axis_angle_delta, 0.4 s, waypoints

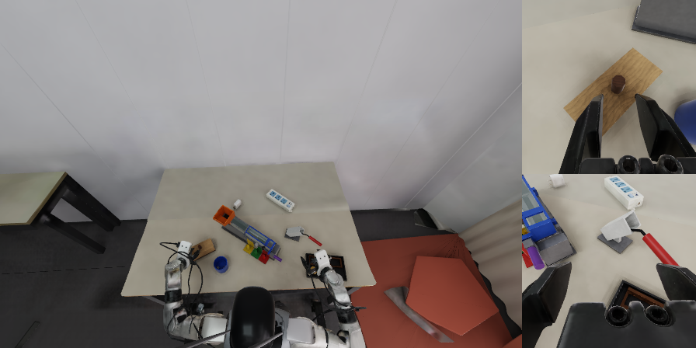R 290 -222 132, 79 38 -47, 43 -90 -1, 80. L 315 318 88, 72 -22 -65, -26 -96 3, 29. Camera -47 -39 1093, 65 4 -76, 3 -100 -3

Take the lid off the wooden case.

right position: 0.0 0.0 0.0
left position: 2.3 -0.4 -2.2; rotation: 0.64 -0.53 0.56 0.6; gripper: 3.0
